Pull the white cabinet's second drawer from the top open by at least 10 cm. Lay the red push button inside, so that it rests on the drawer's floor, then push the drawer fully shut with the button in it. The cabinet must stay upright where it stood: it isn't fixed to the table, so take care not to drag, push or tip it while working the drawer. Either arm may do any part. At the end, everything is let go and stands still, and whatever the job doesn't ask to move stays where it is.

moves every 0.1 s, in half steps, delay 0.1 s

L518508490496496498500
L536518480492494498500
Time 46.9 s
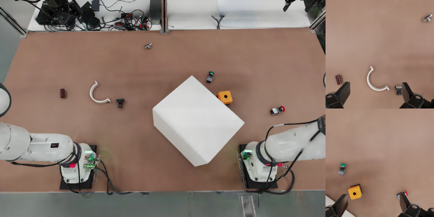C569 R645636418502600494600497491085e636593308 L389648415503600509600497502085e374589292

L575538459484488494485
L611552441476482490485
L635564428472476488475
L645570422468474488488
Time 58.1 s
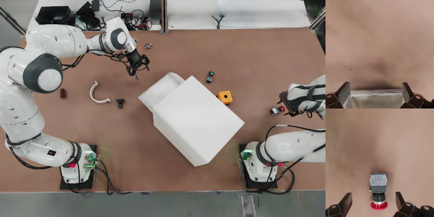C569 R685744343501600499473501596073e649588282 L467725392535586464572500569085e392609325

R496498506 L496496496
R496498504 L496498496
L496500496
L496502496
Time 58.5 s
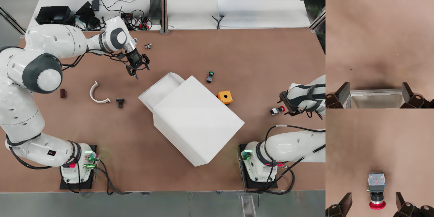C569 R684744344500600500473500596073e650588282 L467724392535587464572499569085e392609325

L496502496
L496502496
L496502496
hold
hold
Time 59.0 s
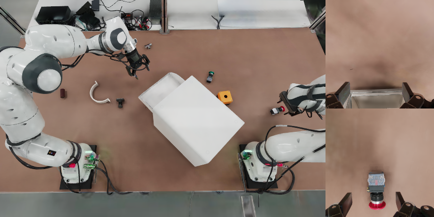C569 R684744344500600500473500596073e650588282 L467724392535587464573500569085e392609325

hold
hold
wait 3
R490516500
R482534500
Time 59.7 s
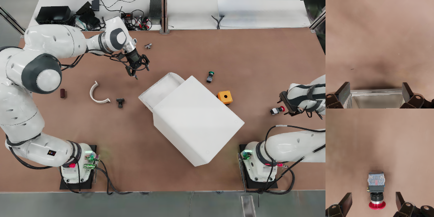C569 R684744344500600500473500596073e649588282 L466724391534587464573500569085e392608324

R480552498
R486568492
R502576486492498492500
R516578482488496488500
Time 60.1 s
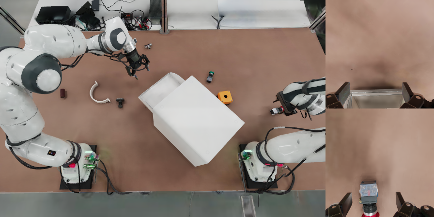C569 R679748346495600505475494597073e648588288 L466724391534587464572500569085e392608324

R522562484486496488500
R522546486486496490500
R524530490490498492500
R520518492494498494500
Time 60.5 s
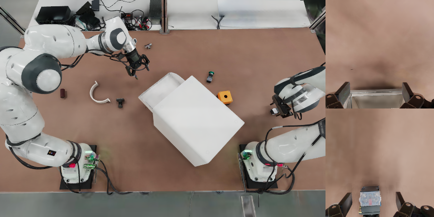C569 R679754345498600502474498597073e643591302 L466724392535587464572500569085e392608324

R514512494496498496460
R512512492496498496460
R510512494496498496460
R508510494496498498460
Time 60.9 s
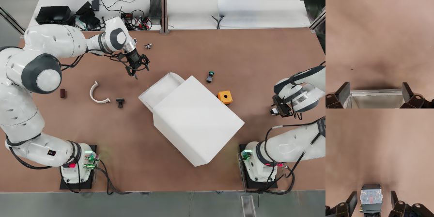C569 R681755345499600501474498596050e643592304 L466724392535587464572500569085e392608324

R506508496496500498460
R504504496498500498464
R504504496498500498464
R504504496498500498464
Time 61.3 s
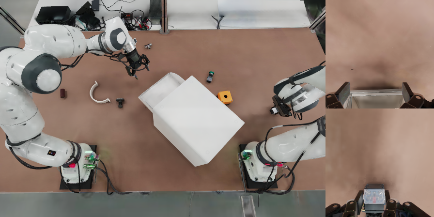C569 R681755345500600501473499596036e643592304 L466724392535587464572500569085e392608324

R504504496
R504504496
R504504496
R504504496
R504504496
R504504496
R504504496
R504504496
R504504496
R504504496
R504504496
R504504496
R504474496
R504446496
R468408512498506500490e561468301
R420374527502512504490e559470243
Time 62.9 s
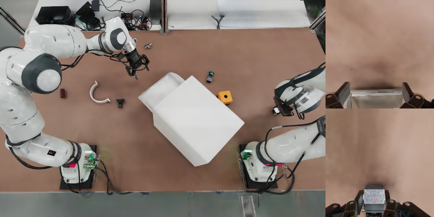C569 R684754344503600499472502596036e644591302 L467724392534587464572500569085e392608324

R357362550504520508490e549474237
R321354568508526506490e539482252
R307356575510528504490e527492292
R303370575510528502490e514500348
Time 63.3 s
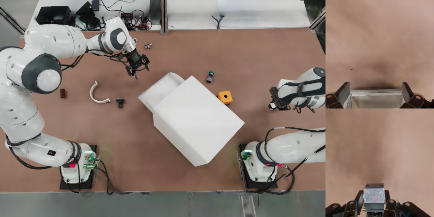C569 R674746349501600496477505597036e647588287 L467724392534587464572500569085e392608324

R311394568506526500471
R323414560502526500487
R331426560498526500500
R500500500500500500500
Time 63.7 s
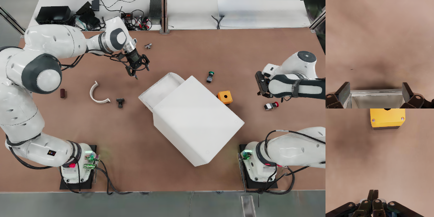C569 R642727363500600501491499600000e647587270 L467724392534587464572500569085e392608324

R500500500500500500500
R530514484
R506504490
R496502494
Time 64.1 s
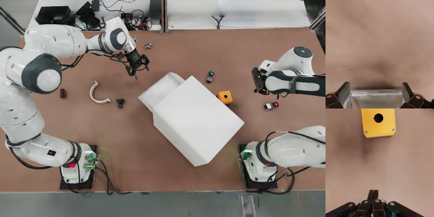C569 R639726365499600501493499600000e647587271 L467724392534587464572500569085e392608324

R496502494
R512508488500498498514
R530514482500496498512
R568528469500492498537
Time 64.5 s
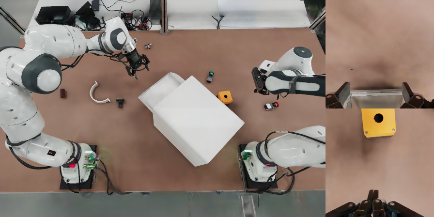C569 R639726365499600501493499600006e647587271 L467724392534587464572500569085e392608324

R603540459500488498525
R631552450500484498540
R641558446500482498540
R633566446500484496536
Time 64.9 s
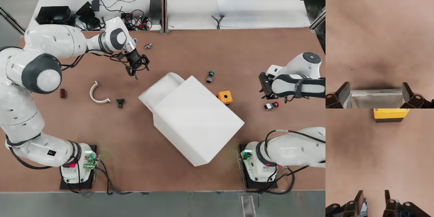C569 R653731361499600501487499599043e648587272 L467724392534587464572500569085e392608324

R625574450498486496524
R597570457498490496512
R576564467496492496500
R542544479496496496500
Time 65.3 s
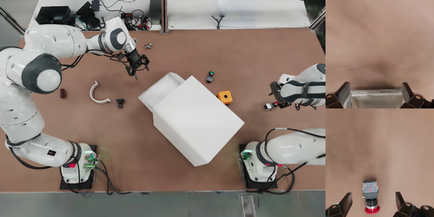C569 R671740354499600502481498598073e649588278 L467724392534587464572500569085e392608324

R518526490
R502512498
R498504502
R498500504
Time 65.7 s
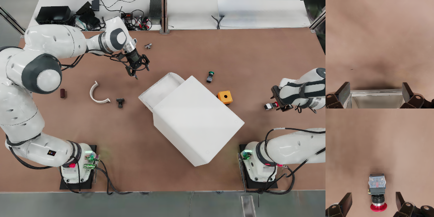C569 R675744352501600500479500598073e648588285 L467724392534587464572500569085e392608324

hold
hold
hold
hold
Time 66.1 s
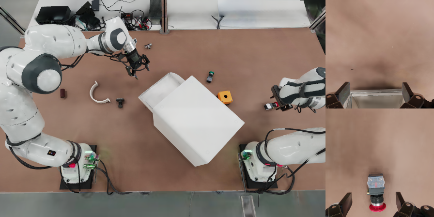C569 R675744352501600501480500598073e648588285 L467724392534587464572500569085e392608324

hold
hold
R494518502500498502500
R490536504498496502500
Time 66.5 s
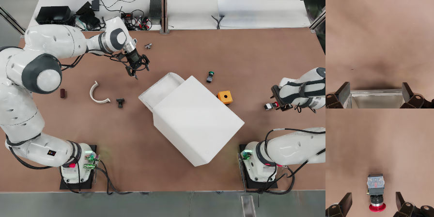C569 R675744352501600501480500598073e648588285 L467724392534587464572500569085e392608324

R490552504
R498564500496496496500
R508566496496496492500
R512564496494496492500
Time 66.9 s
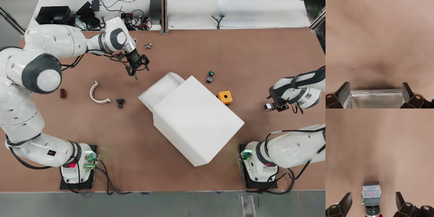C569 R672749353496600503479497598073e643589296 L467724392534587464572500569085e392608324

R512546496494496492500
R512528498494498496500
R512512500
R506500502
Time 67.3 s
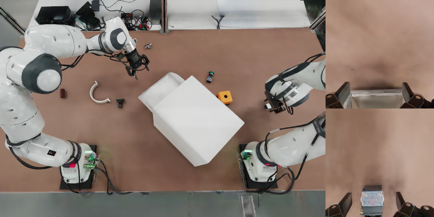C569 R673757353500600499477501597073e637593309 L467724392534587464572500569085e392608324

R500496502502502502460
R498496500502502502460
R496498500502500502460
R496496502502500502460
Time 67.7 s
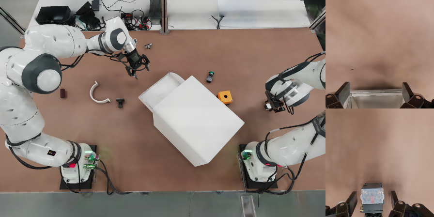C569 R674757353500600499478501597050e637594310 L467724392534587464572500569085e392608324

R496496502502500502460
R496496502502500502464
R496496502502500500464
R496496502502500500464
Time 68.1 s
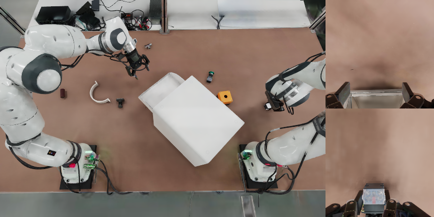C569 R674757353500600499478501598036e637594310 L467724392534587464572500569085e392608324

R496496502
R496496502
R496496502
R496496502
R496496502
R496496500
R496496500
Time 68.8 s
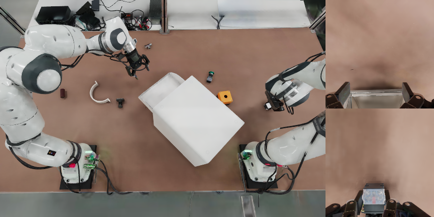C569 R674757353500600499478501597036e637594310 L467724392534587464572500569085e392608324

R496496498
R496498496
R498500494
R498500494
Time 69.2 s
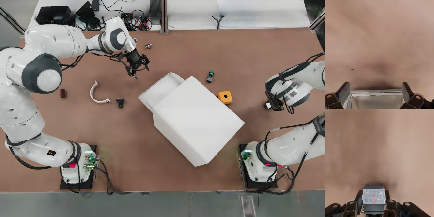C569 R673756354500600500478500597036e637593309 L467724392534587464572500569085e392608324

hold
hold
hold
hold
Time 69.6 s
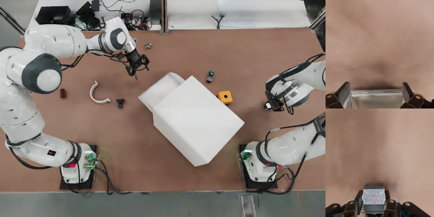C569 R673756353500600500478500597036e637593309 L467724392534587464572500569085e392608324

hold
R500472502
R500444502
R466408512500504502490
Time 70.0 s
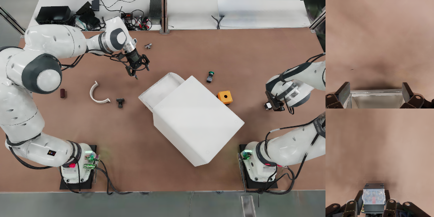C569 R675755353502600499477501597036e638593306 L467724392534587464572500569085e392608324

R424380521502510508490e601462279
R375376538504516510490e589472291
R349372554504522506490e566482319
R341376566506526502490e538492364
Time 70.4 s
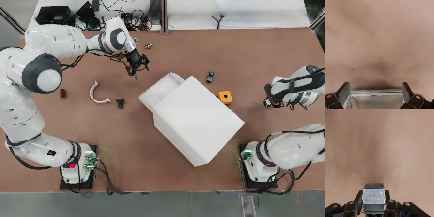C569 R664745356500600498481502598036e645589291 L467724392534587464572500569085e392608325

R345392568504526498490
R359412566500524496490
R367426566494524494490
R363432570492524494490
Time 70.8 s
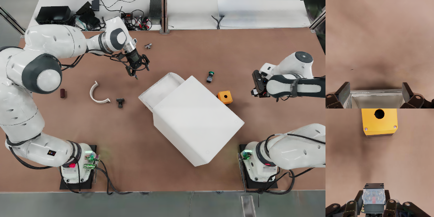C569 R638729366497600503493497600036e650588274 L467724392534587464572500569085e392608325

R359434574492524494490
R357436578492524494490
R357440578492526492490
R355446582490526492490
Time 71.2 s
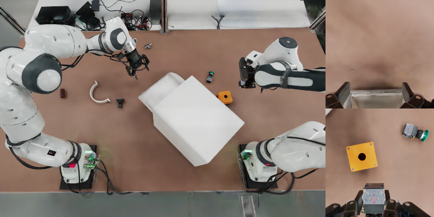C569 R615717375495600504505496600036e646587276 L467724392534587464572500569085e392608325

R351452584490526490490
R347456586490526490490
R345458588490526490490
R341458588490524492490
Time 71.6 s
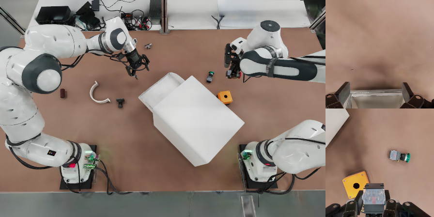C569 R592705384496600504518496598036e639587283 L467724392534587464572500569085e392608325

R339460588490524492490
R335460584490526492490
R329462582490526494490
R321468564490530494490
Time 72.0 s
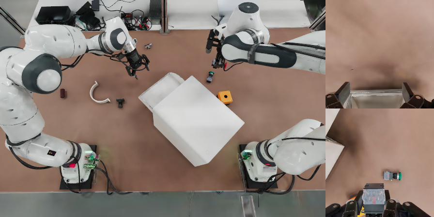C569 R573696393497600504528497596036e629588291 L467724392534587464572500569085e392608325

R315474548490532494490
R312486516490532494490
R308494491490530494490
R315508458490530494490
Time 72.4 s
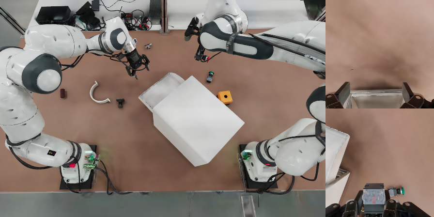C569 R544686398497600504544498590036e615593300 L467724392534587464572500569085e392608325

R323516434490530494490
R335524412490530494490
R343530400490530494490
R355538396492532494490
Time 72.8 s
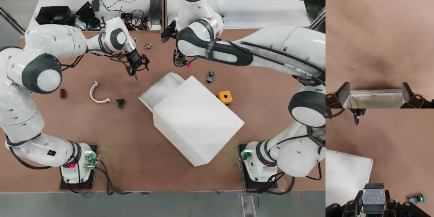C569 R519683387497600504557499582036e605597301 L467724392534587464572500569085e392608325

R363544398492532494490
R391564419492526494490e436542517
R415580437492518494490e440542521
R444602463494512492490
